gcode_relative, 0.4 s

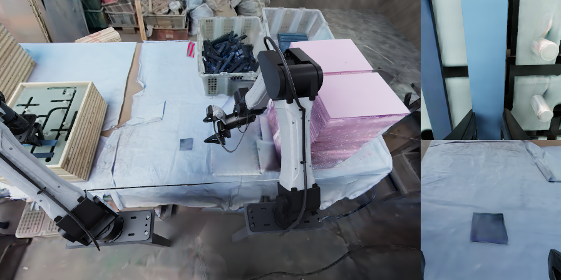R 355 -41 111, 0 86 -50, 100 -1 -1, 97. L 303 550 160, 1 4 -100, 100 -2 1, 21. Camera -74 0 768, 50 -7 -86, -7 -100 4

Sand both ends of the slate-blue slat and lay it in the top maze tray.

T1 G91 G1 X0.0 Y0.0 Z0.0 A0.0 B0.0 C0.0 S98.2
T2 G91 G1 X-0.4 Y-0.4 Z-0.4 A0.1 B0.0 C0.0 S0.0
